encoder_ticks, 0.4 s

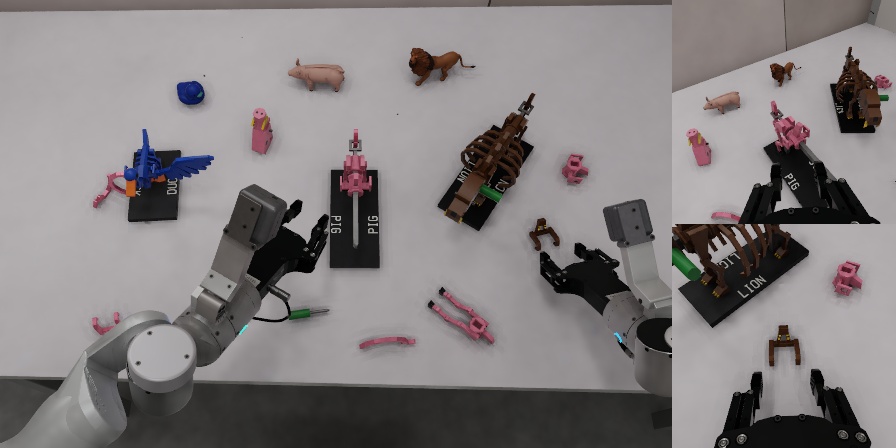R joints 74 74 -113 -108 89 3 -20, 457 -329 42, 74 17 -65, 22 -98 -1, 46. L joints -22 50 45 -124 -62 26 29, 467 27 175, 78 -50 -38, -54 -84 1, 31. Camera 156 -5 848, 41 0 -91, -3 -100 -1
2893,2887,757,816,3058,2082,1815,46,1801,2620,2556,642,1340,2348,2380,31

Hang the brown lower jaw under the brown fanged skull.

2880,2849,758,857,3066,2069,1818,47,1800,2620,2556,643,1340,2351,2382,32
